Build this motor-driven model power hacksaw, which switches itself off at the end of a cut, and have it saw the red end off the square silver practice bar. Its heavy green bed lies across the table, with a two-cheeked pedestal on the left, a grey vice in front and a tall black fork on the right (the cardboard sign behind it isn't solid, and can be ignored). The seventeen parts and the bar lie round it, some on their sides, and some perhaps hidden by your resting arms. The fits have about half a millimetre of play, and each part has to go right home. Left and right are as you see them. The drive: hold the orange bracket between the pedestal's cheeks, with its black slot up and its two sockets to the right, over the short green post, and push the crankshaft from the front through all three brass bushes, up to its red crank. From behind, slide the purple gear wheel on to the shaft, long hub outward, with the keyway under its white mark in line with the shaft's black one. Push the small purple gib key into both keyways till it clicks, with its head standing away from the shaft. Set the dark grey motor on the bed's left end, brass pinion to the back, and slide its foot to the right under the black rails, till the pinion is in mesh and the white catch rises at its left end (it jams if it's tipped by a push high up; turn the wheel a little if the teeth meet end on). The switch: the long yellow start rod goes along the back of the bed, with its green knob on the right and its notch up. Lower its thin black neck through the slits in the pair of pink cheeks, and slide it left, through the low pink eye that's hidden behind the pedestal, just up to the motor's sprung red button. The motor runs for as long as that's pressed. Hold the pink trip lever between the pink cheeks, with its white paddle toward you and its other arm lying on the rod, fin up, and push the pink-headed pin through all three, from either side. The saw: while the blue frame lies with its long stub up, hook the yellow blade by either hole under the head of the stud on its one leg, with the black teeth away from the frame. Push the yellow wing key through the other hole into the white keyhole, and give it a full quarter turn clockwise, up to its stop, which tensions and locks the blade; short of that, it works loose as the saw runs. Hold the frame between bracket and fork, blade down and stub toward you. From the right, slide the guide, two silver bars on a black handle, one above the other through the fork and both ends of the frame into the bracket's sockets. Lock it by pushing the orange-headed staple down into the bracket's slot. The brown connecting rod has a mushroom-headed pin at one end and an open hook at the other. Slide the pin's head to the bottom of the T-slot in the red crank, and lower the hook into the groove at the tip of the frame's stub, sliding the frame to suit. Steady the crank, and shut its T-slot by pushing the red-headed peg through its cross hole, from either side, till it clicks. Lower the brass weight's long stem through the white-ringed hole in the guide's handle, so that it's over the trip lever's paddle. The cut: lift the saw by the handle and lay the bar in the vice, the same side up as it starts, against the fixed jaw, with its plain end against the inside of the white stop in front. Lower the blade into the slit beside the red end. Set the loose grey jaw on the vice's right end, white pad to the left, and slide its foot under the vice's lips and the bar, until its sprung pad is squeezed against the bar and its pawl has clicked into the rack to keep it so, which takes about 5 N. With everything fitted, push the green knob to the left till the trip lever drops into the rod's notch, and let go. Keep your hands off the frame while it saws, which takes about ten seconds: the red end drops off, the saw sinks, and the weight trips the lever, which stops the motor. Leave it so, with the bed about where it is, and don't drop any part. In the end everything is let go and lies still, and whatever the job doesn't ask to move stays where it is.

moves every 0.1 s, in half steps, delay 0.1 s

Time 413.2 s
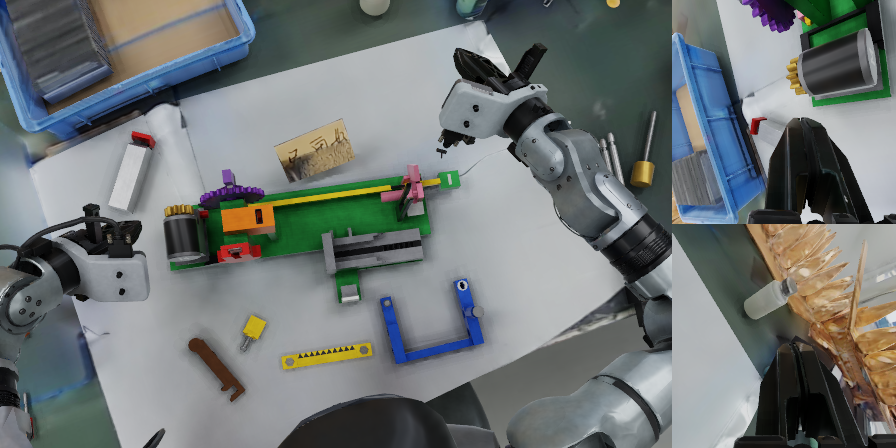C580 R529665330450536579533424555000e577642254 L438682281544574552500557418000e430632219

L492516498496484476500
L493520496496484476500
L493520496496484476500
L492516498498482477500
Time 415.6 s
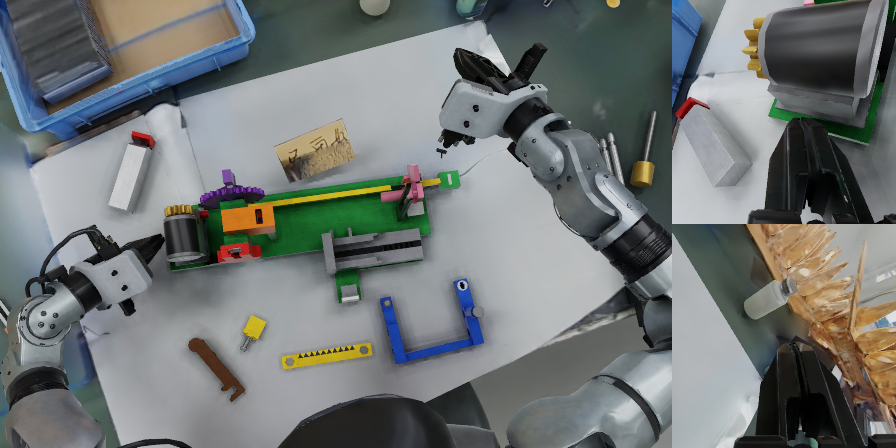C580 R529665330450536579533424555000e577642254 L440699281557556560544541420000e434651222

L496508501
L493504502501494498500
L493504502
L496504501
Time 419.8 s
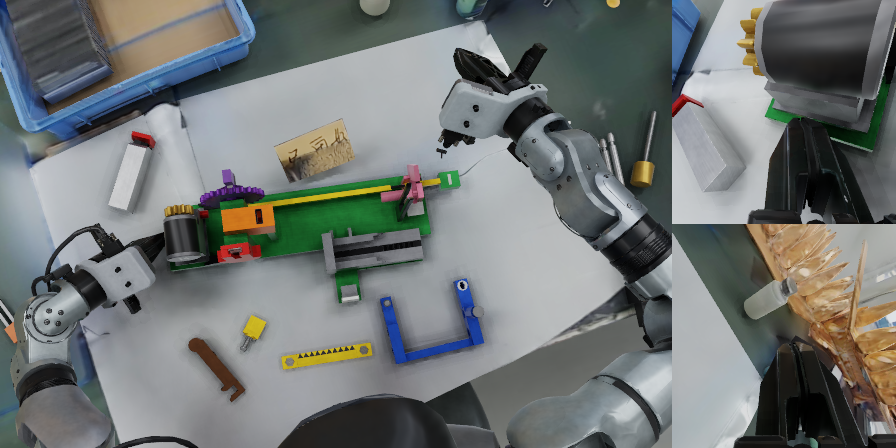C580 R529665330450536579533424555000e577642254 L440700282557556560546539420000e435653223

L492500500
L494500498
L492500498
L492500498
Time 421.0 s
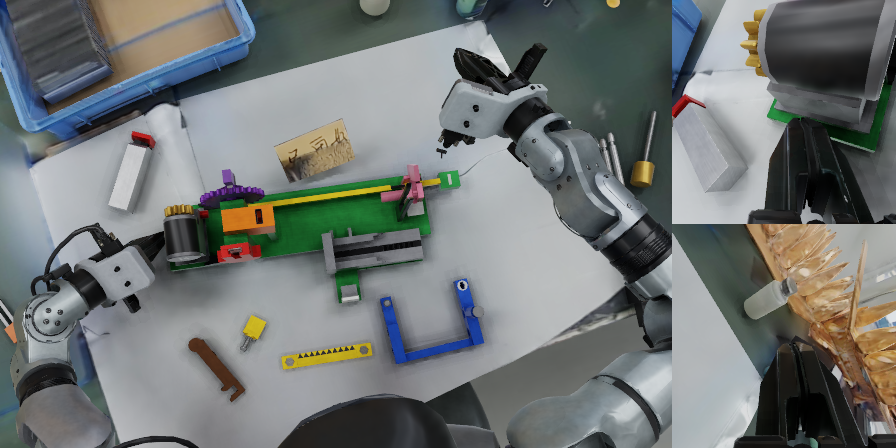C580 R529665330450536579533424555000e577642254 L440700282557555561546539420000e435653223

L494500498
L495500496
L495500496
L493502496
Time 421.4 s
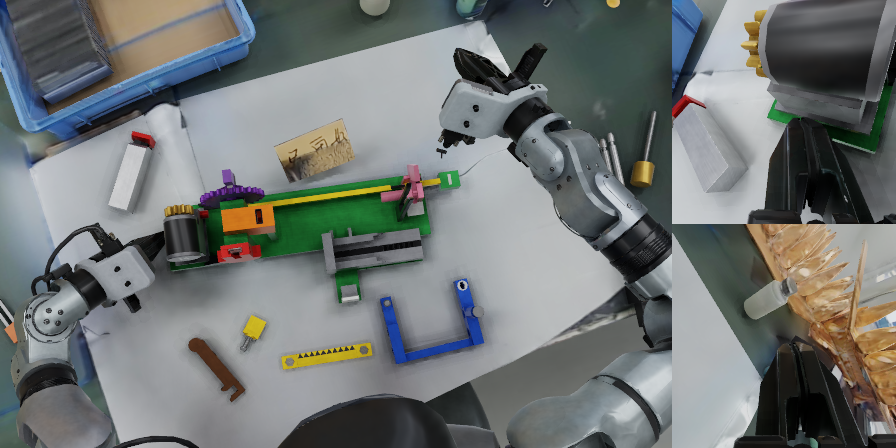C580 R529665330450536579533424555000e577642254 L440700282557555561547539421000e435653223

L493502496
L493502496
L493502496
L491502495
L491502495
L488502497
L487502496498498506500
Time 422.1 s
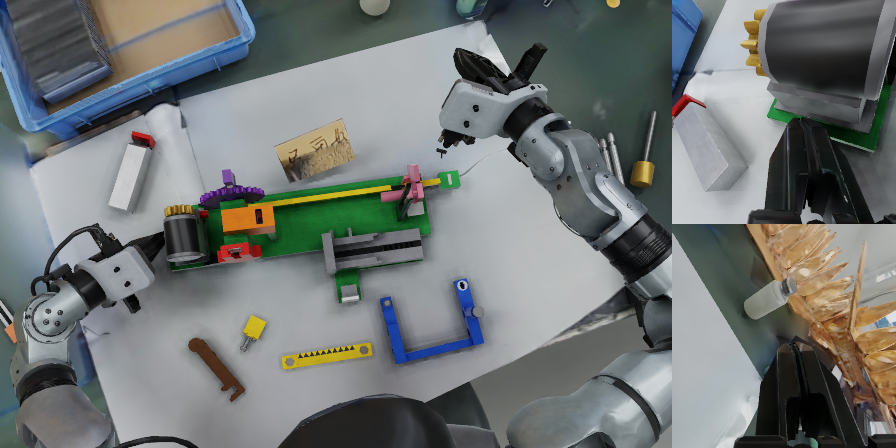C580 R529665330450536579533424555000e577642254 L440700282557555561546539421000e435653223

L484500497500496506500
L487500494
L491504493
L491502495
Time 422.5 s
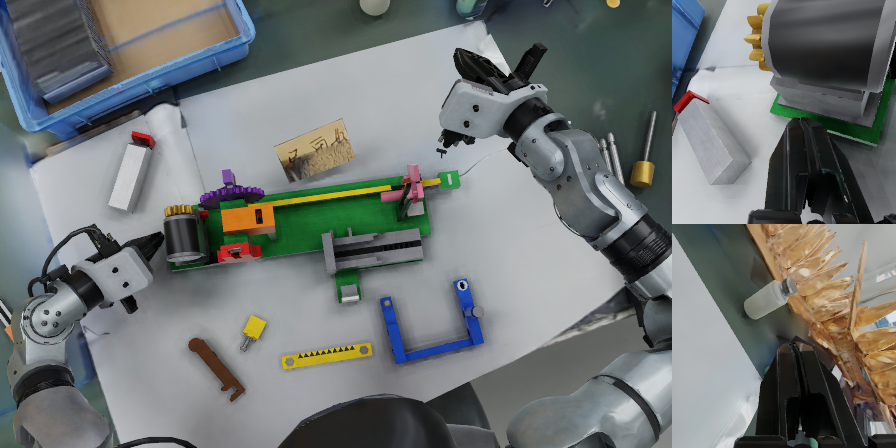C580 R529665330450536579533424555000e577642254 L439700282556556561546540421000e435653223

L495502496
L499502498498500499500
L502502499
L498502499
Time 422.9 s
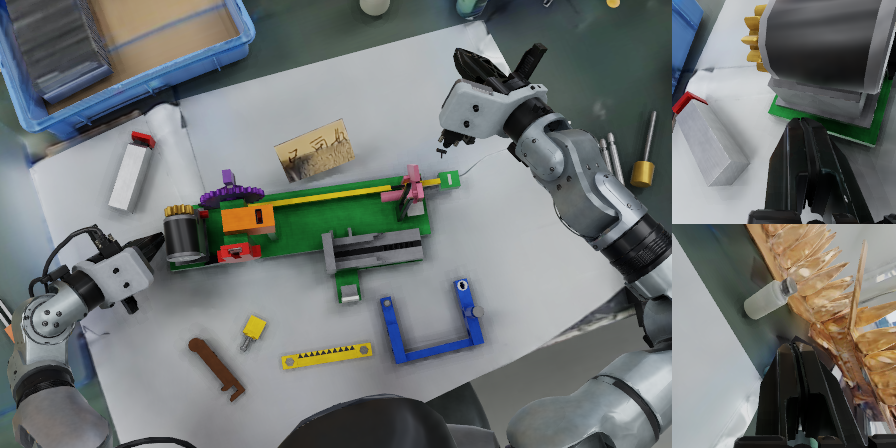C580 R529665330450536579533424555000e577642254 L440700282556556561546540421000e435653223

L496500499
L494500498
L495502496
L493502496
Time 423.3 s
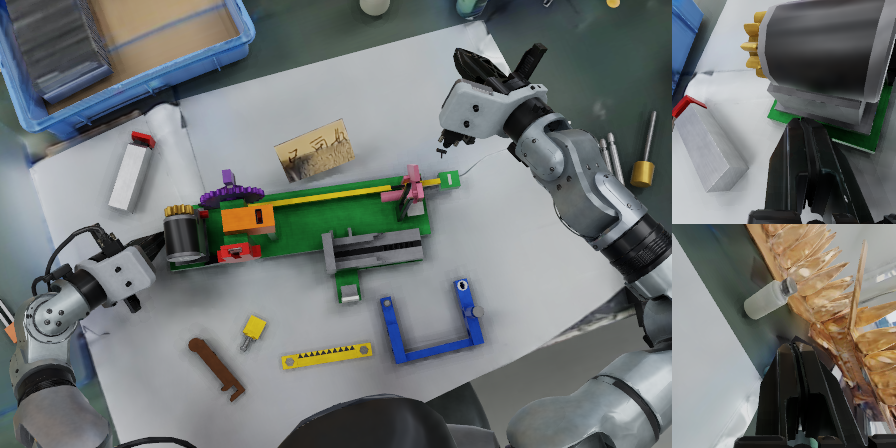C580 R529665330450536579533424555000e577642254 L440700282557555561546540421000e435653223

L491502495
L490502497
L492502498
L492502498
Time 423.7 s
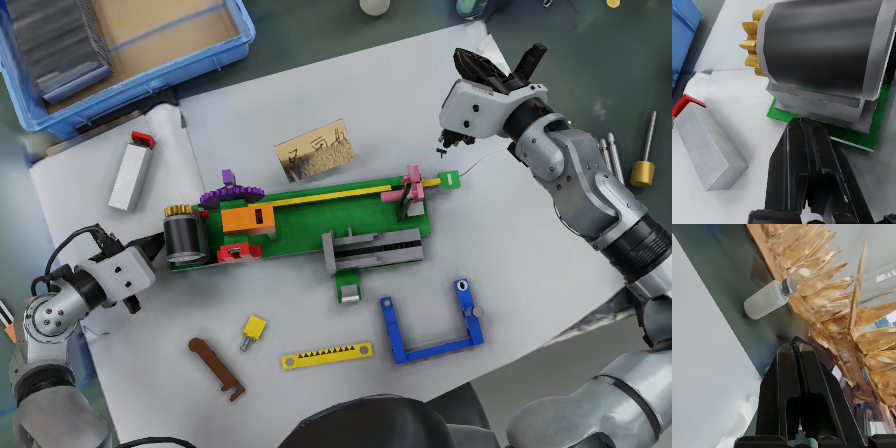C580 R529665330450536579533424555000e577642254 L440700282557556561546540421000e435653223

L492500498
L492500498
L492502498
L492502498
L492500498
L492500498
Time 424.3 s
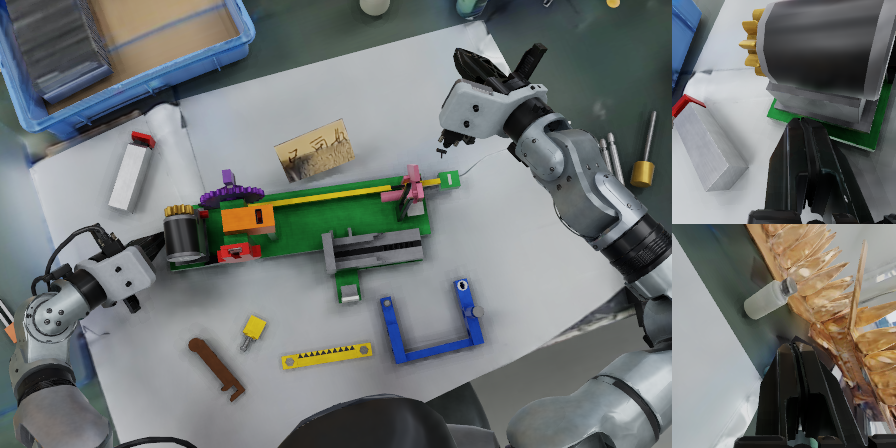C580 R529665330450536579533424555000e577642254 L440700282556556561546540421000e435653223

L492502498
L492502498
L492500498
L492500498
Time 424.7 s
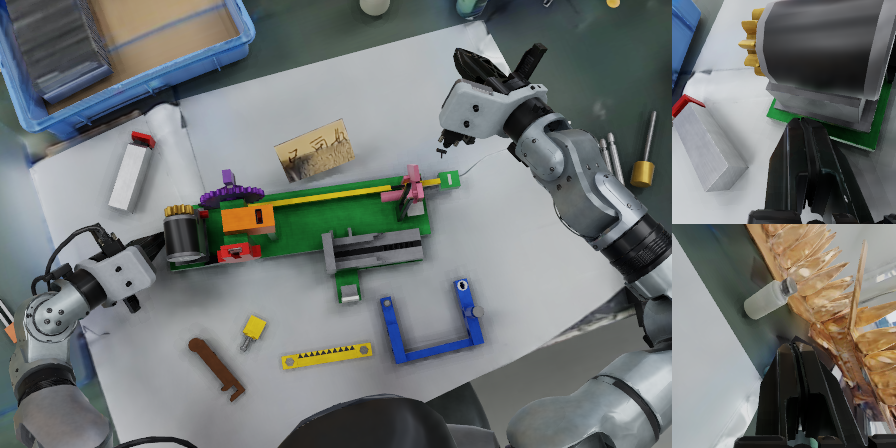C580 R529665330450536579533424555000e577642254 L440700282557556561546540420000e435653223

L492500498
L492500498
L492500498
L492502498
L492502498
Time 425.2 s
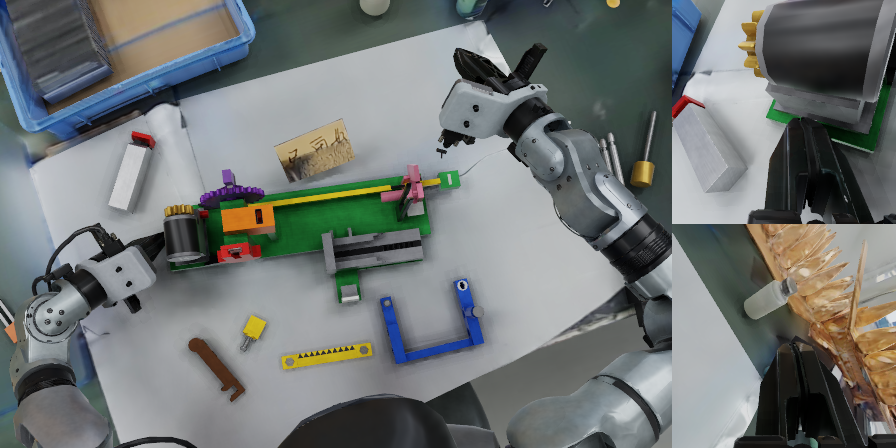C580 R529665330450536579533424555000e577642254 L440700282557556561546540421000e435653223

L490500497
L492500498
L492500498
L495502496
L497502497
L501502498
L502502499
L503502497
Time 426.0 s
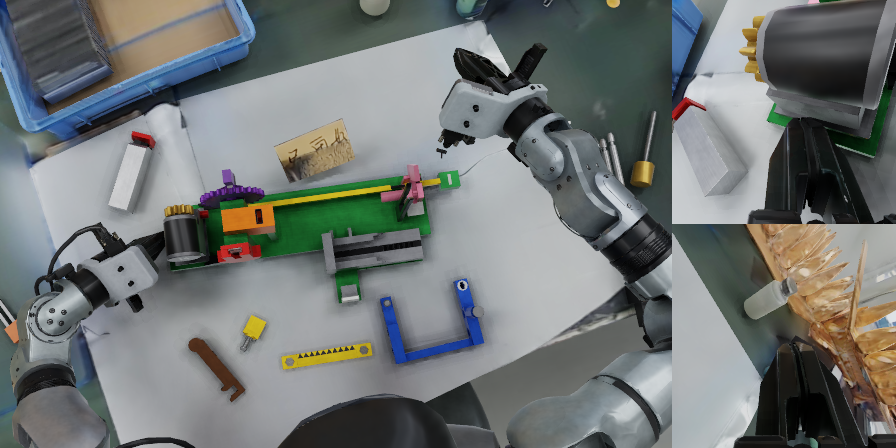C580 R529665330450536579533424555000e577642254 L441700282557555561546540421000e434652223

L499504496
L499506496
L501504496
L503504497
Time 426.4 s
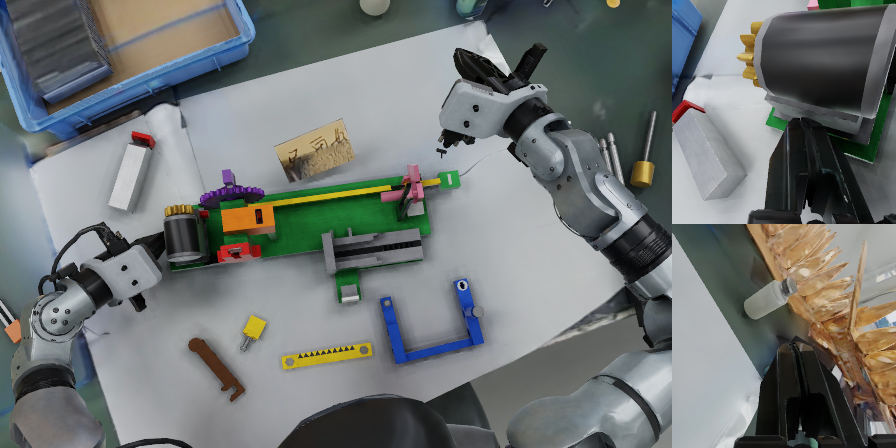C580 R529665330450536579533424555000e577642254 L442700283556556561547540421000e434650223

L505502497
L507502498
L503504497
L503504497
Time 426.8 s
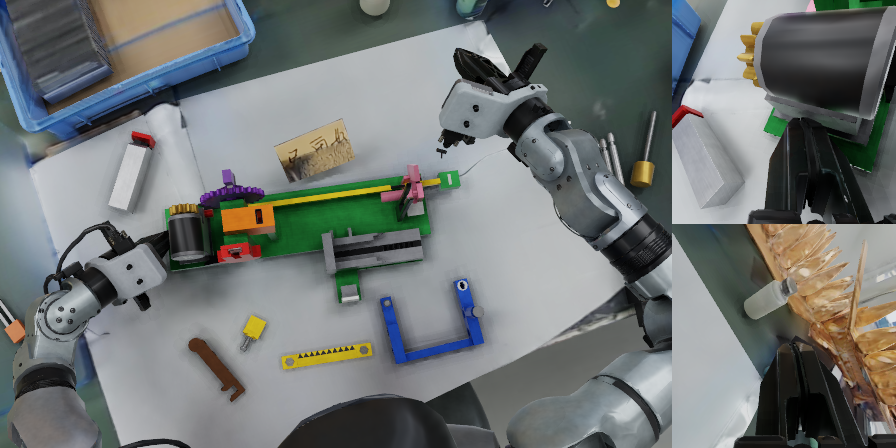C580 R529665330450536579533424555000e577642254 L443700283556556561547540421000e433649223

L503504497
L505504497
L505504497
L505502497
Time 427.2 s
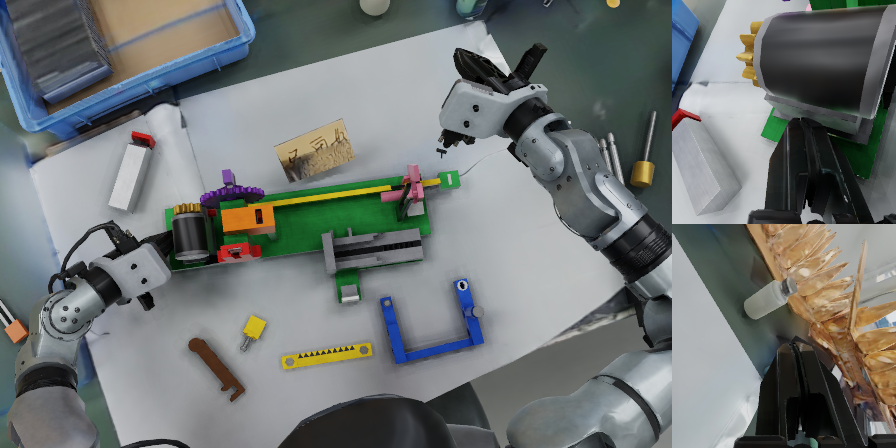C580 R529665330450536579533424555000e577642254 L445700283556556561547540421000e433649223

L503502497
L503504497
L503504497
L505502497
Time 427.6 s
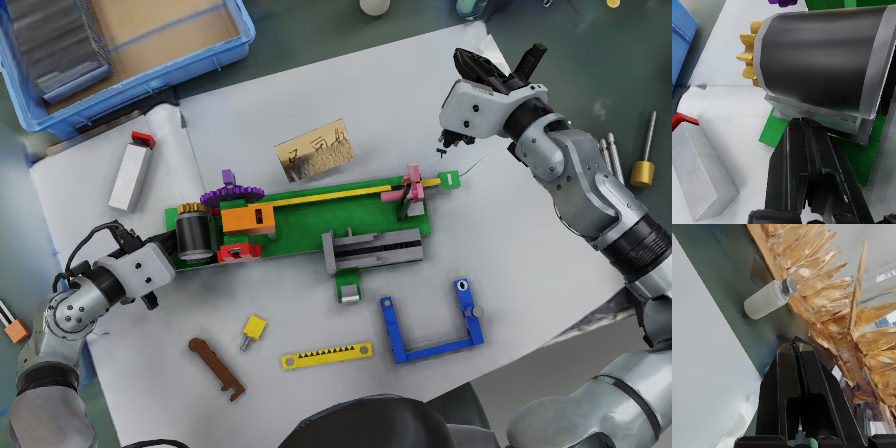C580 R529665330450536579533424555000e577642254 L446700283556556561547540421000e433648223

L505502497
L507502498
L502504499
L503504497
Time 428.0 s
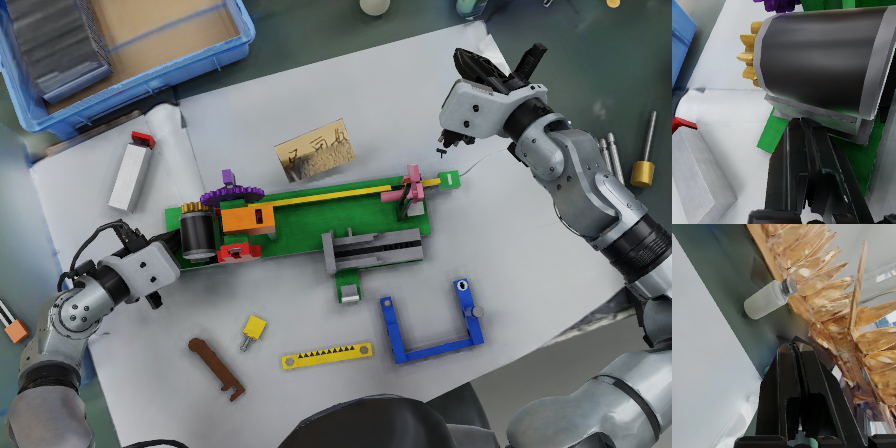C580 R529665330450536579533424555000e577642254 L447700283556556561547540421000e433647223

L505502497
L507502498
L507502498
L505502497
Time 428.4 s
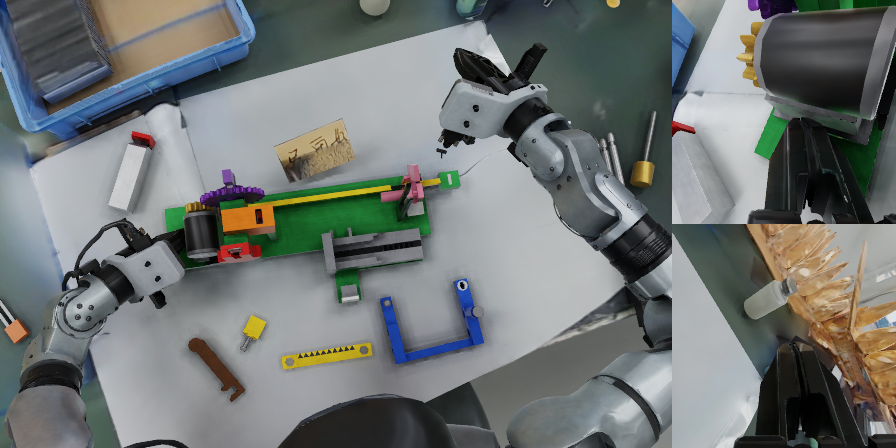C580 R529665330450536579533424555000e577642254 L448700284556556561547540421000e432646223

L501504496
L503504497498498499500
L504502499
L507502498
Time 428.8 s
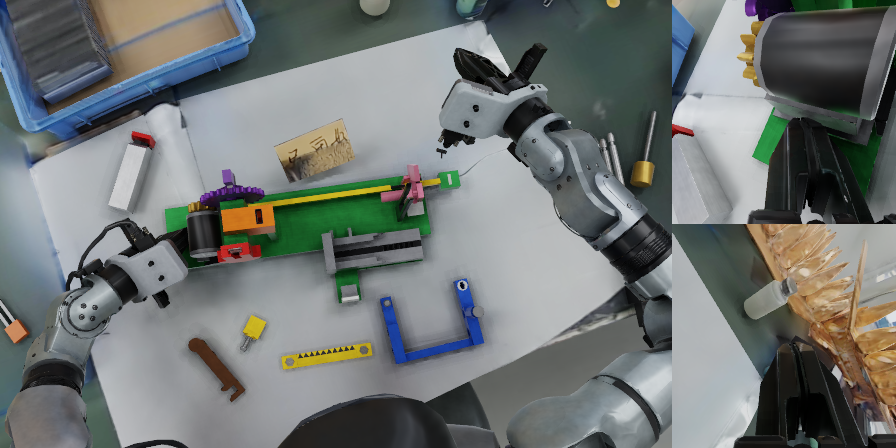C580 R529665330450536579533424555000e577642254 L449700284555556562547540421000e432646223

L507502498
L507502498
L507502498
L503502497
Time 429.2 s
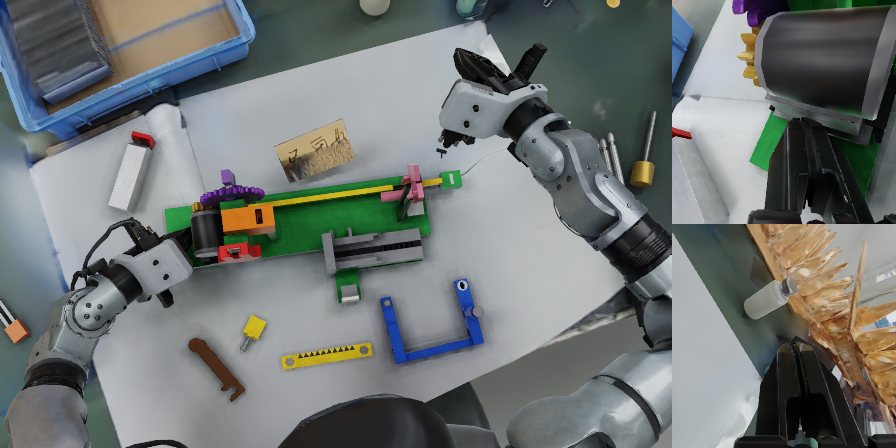C580 R529665330450536579533424555000e577642254 L450700284555556562548540422000e432645223

L503502497
L503502497
L503502497
L503502497
L503502497
L503502497
hold
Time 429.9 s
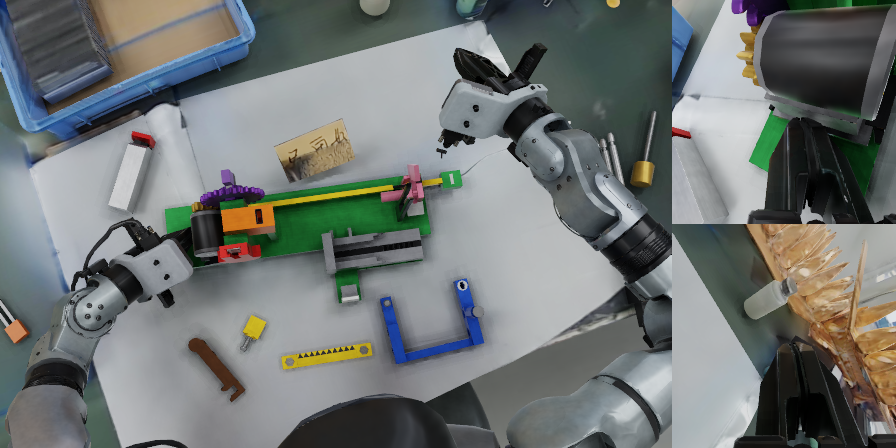C580 R529665330450536579533424555000e577642254 L450700284555556562548540422000e432645223

L504500499
L508498500
L508498500
L512498501
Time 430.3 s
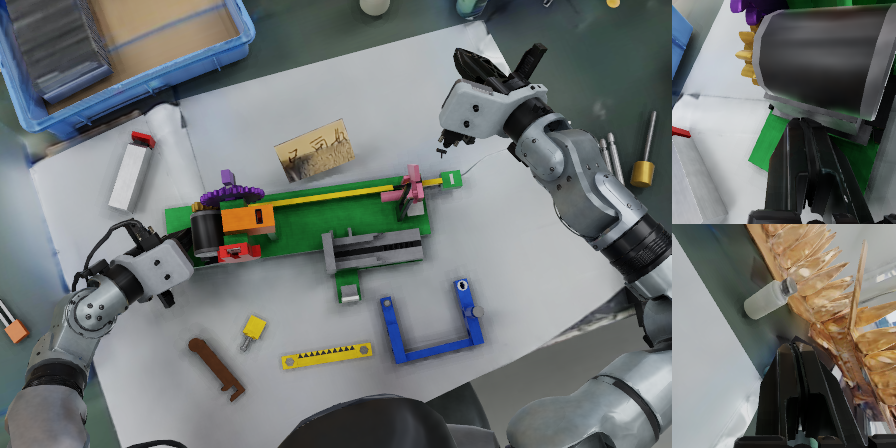C580 R529665330450536579533424555000e577642254 L450700284554557562548540422000e432645223

L514500502
L514500502
L514498502
L515498500
